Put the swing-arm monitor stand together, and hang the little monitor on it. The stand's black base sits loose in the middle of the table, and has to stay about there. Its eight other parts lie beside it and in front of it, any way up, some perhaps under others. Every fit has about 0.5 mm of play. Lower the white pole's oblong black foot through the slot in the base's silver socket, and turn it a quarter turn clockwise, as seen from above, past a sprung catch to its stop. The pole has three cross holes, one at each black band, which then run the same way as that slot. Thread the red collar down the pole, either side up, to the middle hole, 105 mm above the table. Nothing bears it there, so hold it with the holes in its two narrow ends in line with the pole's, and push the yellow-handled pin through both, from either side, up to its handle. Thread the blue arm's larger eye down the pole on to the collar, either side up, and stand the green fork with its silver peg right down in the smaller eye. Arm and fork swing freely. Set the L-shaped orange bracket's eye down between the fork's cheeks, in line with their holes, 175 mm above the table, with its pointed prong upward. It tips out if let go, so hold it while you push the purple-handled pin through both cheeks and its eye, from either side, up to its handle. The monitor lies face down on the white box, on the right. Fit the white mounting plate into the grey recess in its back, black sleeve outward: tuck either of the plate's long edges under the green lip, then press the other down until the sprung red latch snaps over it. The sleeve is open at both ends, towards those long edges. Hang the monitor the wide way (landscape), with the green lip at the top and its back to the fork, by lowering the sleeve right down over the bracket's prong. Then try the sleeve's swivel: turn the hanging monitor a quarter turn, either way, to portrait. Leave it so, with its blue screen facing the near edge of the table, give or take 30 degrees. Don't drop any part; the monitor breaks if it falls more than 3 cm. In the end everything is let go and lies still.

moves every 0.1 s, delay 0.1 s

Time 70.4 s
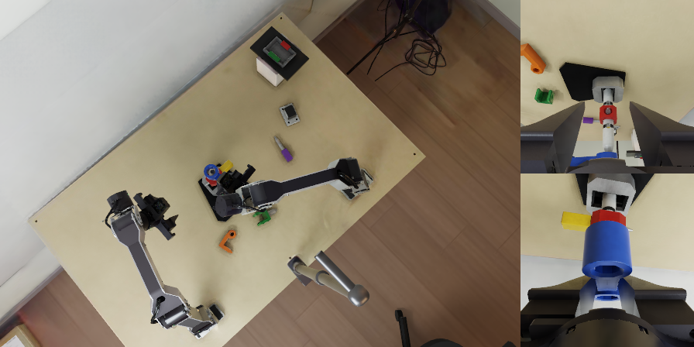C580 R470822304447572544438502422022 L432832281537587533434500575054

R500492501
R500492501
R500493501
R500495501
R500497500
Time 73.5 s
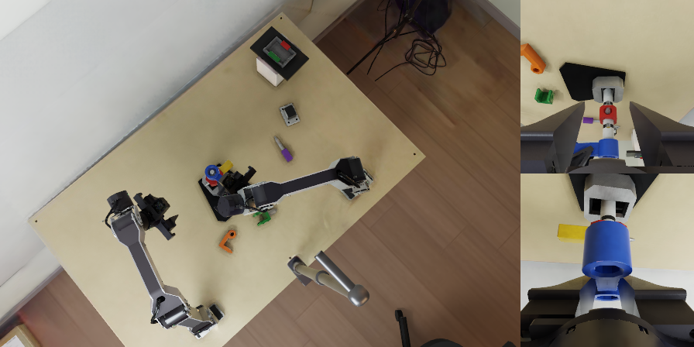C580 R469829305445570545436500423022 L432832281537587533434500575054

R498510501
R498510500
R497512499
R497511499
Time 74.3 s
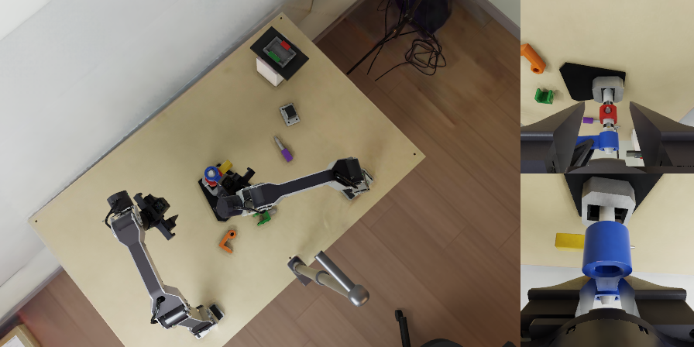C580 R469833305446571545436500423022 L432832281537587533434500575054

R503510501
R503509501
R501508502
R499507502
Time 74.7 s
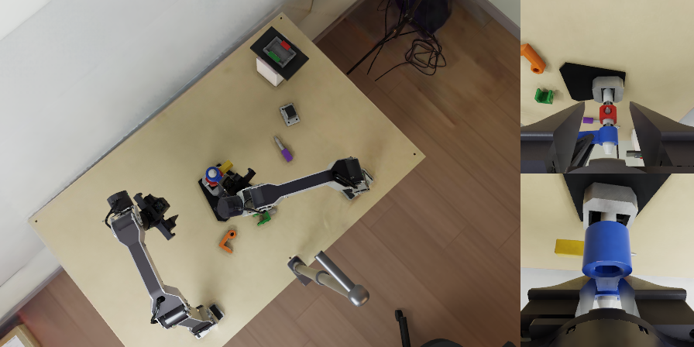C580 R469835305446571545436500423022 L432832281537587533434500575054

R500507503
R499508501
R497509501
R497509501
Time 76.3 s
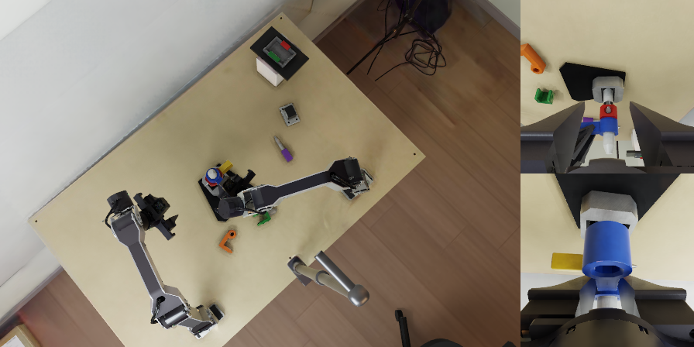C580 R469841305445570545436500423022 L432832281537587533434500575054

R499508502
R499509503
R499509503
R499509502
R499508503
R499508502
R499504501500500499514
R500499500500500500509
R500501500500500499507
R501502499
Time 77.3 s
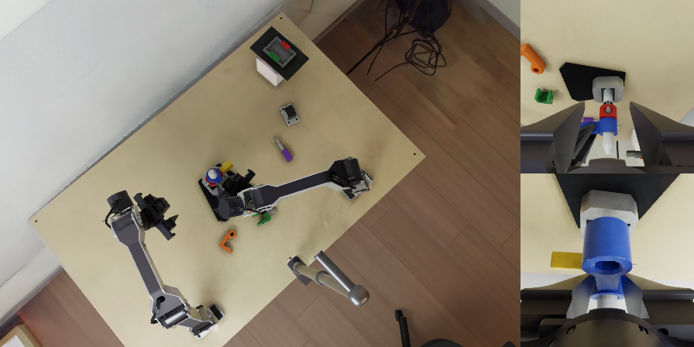C580 R468841305445570545436499423031 L432832281537587533434500575054

R501502499
R501504499
R501504500
R504494497 L510499502499501501500
R507485495 L520498504498502502500
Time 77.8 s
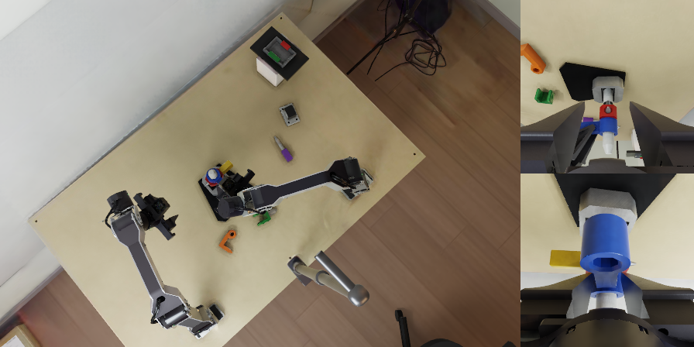C580 R469840305445570545436500423031 L432832281537587532434500575054

R514480503 L532496507498503503506
R520480511 L536495508498504504506
R522484515 L533495508499504503500
R524490521 L533495508498504503505
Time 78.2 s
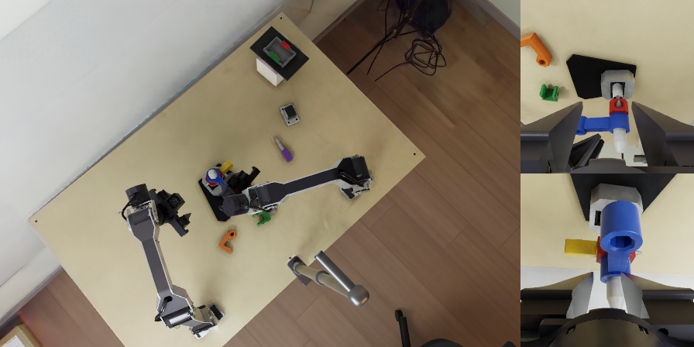C580 R473833307445570546436499423031 L443831284535589528436502577059

R526493523 L534495509498504504505
R528493527 L539495510498505504500
R518494516 L525498506499503502500
R518494516 L525499507498503502500
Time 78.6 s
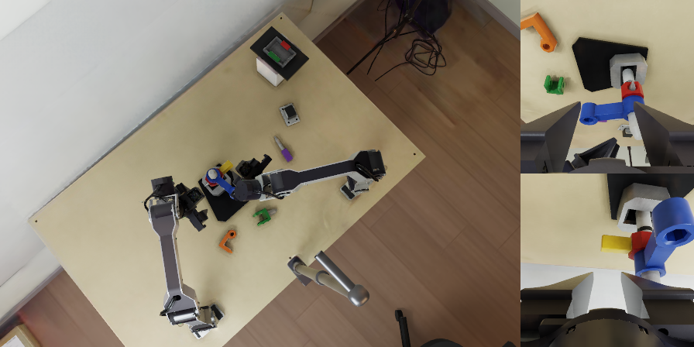C580 R482831316446570546436501423031 L456828287532591525440499580063

R521495519 L529499508497502503500
R527494527 L539498510497505504500
R518494516 L525500506497504503500
R518495515 L525503507497503502500
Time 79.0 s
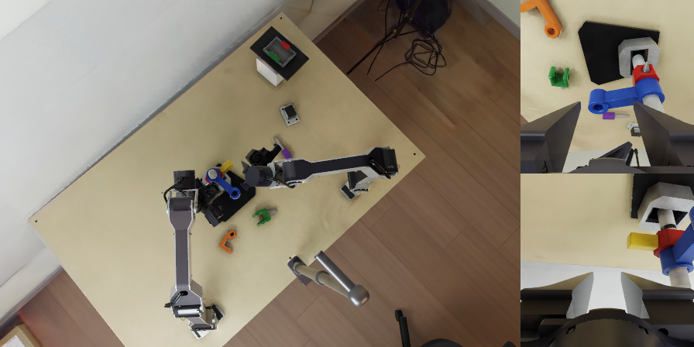C580 R489829323446571546436501423031 L465827289529593522441499581063

R522496519 L530505507497502503500
R527495526 L540505508497504504500
R518495516 L526504505498503503500
R518495515 L523510506498503502500
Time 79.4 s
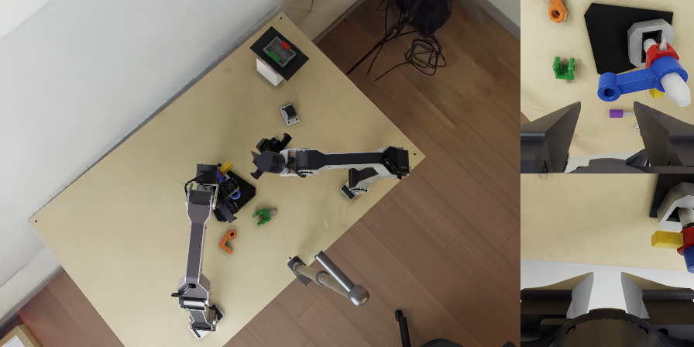C580 R497827331446571546436501423031 L478827292526595518445499583063

R522496519 L526515507497502503500
R528494526 L536519507496504503500
R519496515 L525515505497503502500
R519496514 L519516505498502502500
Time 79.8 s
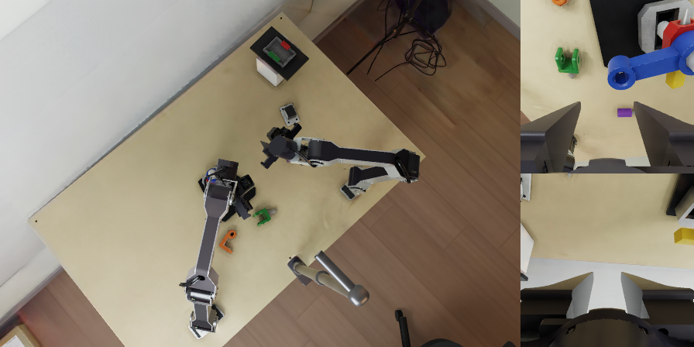C580 R505825339445570546436500423031 L488831294524596514448500585063

R523497518 L519518505498502503500
R529495525 L524521505498503503500
R527495523 L523520505498502502500
R524496519 L518517505498501502500
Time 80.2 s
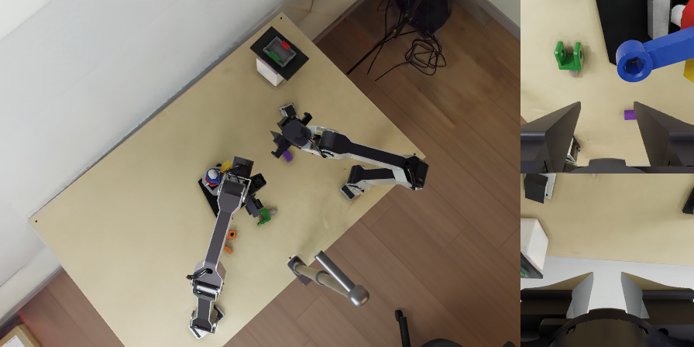C580 R513823347445570545436500423031 L495836295522597512450501586063

R520497515 L514513504
R514499509 L510510502499502501500
R511500508 L507508502
R510501507 L506506502
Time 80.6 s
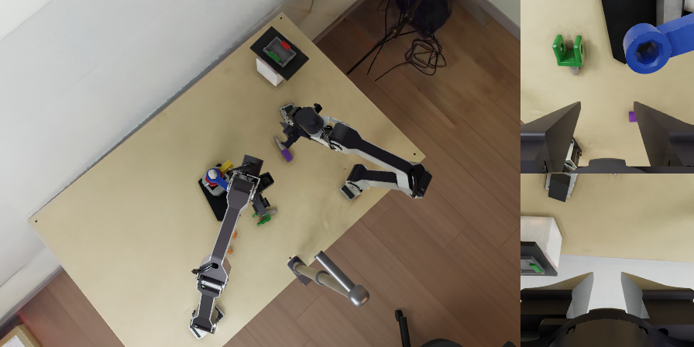C580 R519821352445570546436499423031 L499840296521597510450501587063

R510501507 L506506502
R508501505 L505505501499501501500
R507501504 L504505501
R504501502 L504504501
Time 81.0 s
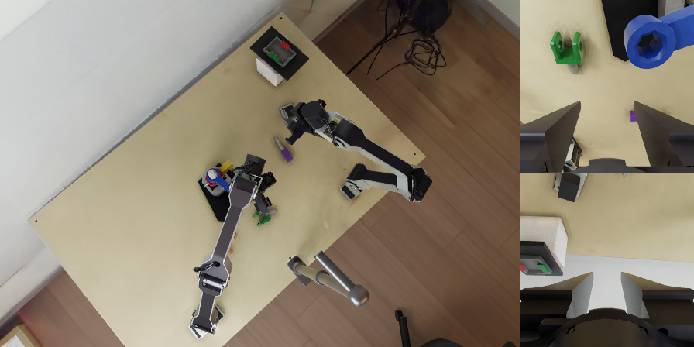C580 R522821355445570546436499423031 L501841297521597510451501587063

R504501502 L502504500
R505501503 L501503500
R506501504 L501503499
R504501502 L501503499
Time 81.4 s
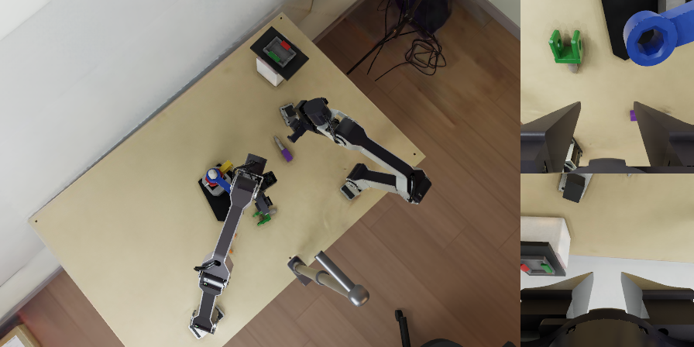C580 R524821357445570546436500423031 L501841297521597510452501588063

R502501499 L501502500
R501501498 L501502500
L501502499
hold
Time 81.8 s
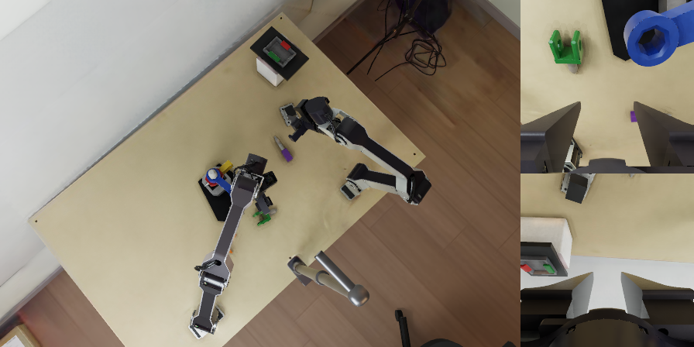C580 R525821357445570546436499423031 L501842297520597510452501588063

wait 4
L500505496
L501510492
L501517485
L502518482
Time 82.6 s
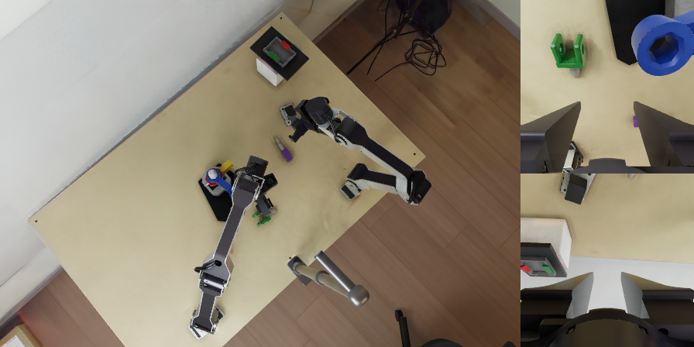C580 R525821357445570545436499423031 L502846295520598509451502587063

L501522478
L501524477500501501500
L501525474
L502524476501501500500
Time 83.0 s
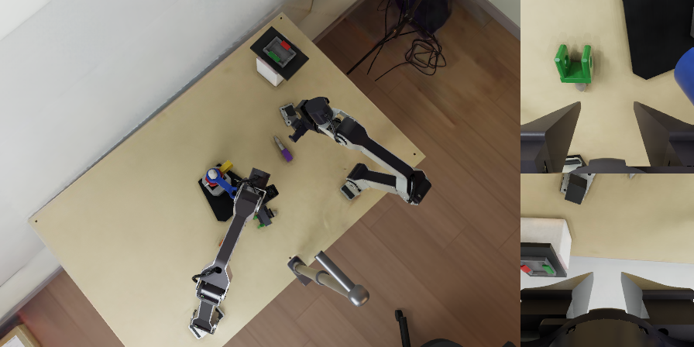C580 R525821357445570545436499423031 L503855288519598509452501588063

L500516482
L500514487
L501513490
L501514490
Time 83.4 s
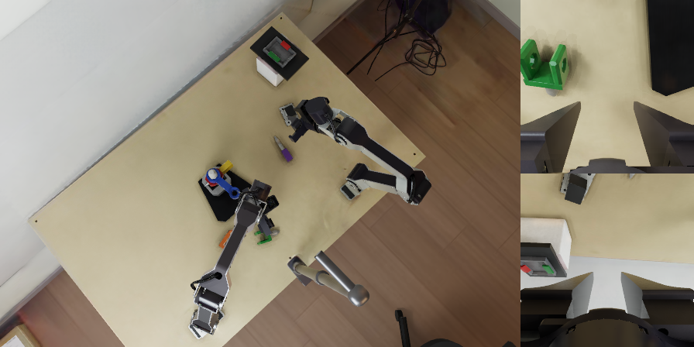C580 R525821357445570545436499423031 L503862282519598510452501588063

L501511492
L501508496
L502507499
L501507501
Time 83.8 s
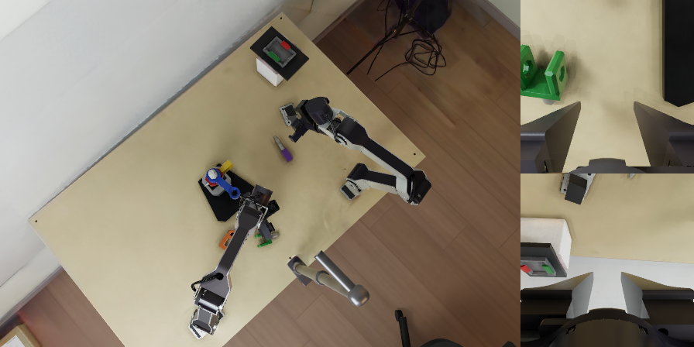C580 R525821357445570545436499423031 L504866279519598509452501588063

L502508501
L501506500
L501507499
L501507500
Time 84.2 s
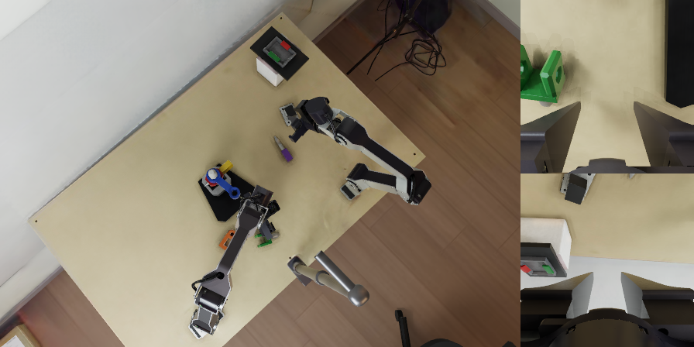C580 R525821357445570545436499423031 L504868280520598510452500588063

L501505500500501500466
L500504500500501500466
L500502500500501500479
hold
